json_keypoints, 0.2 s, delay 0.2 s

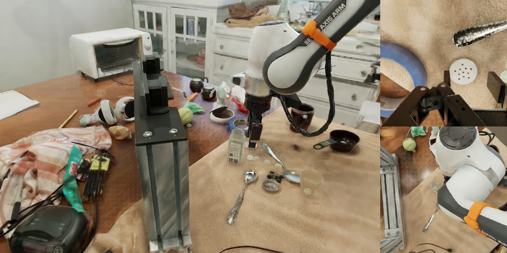R 561 -109 32, 1 -1 -100, -40 92 -2, 53. Camera 391 552 474, 44 -74 -51, -86 -51 0
{"arm": {"points": [559.7, -107.8, 152.3, 575.8, -142.7, 33.0, 547.1, -76.2, 31.7]}}

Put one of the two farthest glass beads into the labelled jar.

{"arm": {"points": [522.7, -58.8, 158.3, 527.9, -85.0, 38.3, 516.9, -33.1, 38.2]}}
